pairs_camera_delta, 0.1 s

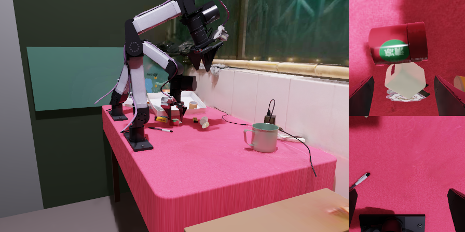R 117 -199 1016, 42 82 38, 37 23 -90, 87. L 7 14 1267, -8 100 5, -94 -9 32, 56. Camera 357, 0 -97 -25

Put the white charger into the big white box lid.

R: position x=+0 y=+0 z=+0 rotation rx=+0.0 ry=+0.0 rz=-0.1 | L: position x=-5 y=+16 z=+6 rotation rx=+0.8 ry=-1.1 rz=+0.6 grip=+1
